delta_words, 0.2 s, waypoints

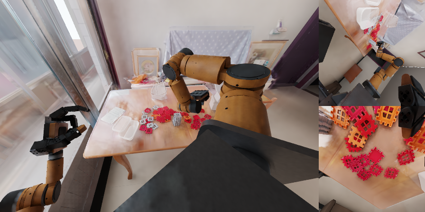R 345 623 722, 16 98 -12, -97 14 -20, 51, tips -93 -73 150, -112 -134 149, -79 -142 150, -38 -91 42, -19 -109 35. L -334 357 302, 97 -2 26, -26 -10 96, 69, tips -93 70 152, -117 143 154, -92 160 151, -37 91 42, -18 109 35. Base. Head -38 42. Camera 686, 0 66 75, 100 0 0

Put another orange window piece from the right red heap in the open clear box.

R left 1 up 7 away 2 close 2t500500500i500500499m500500500r500500500l500500501 L right 0 close 1t500500500i500500500m500500500r500500500l500500500 B500500500 E500500
